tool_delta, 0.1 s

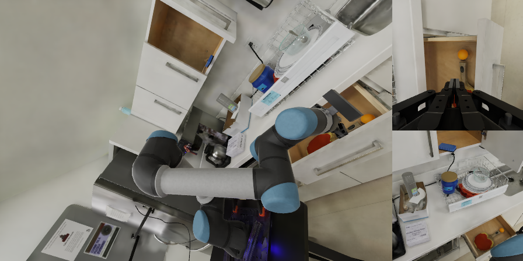R 79 484 506, 27 80 54, -35 60 -72, 1. Camera 551, -31 16 94, 45 89 0

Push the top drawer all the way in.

R497522503510500500499
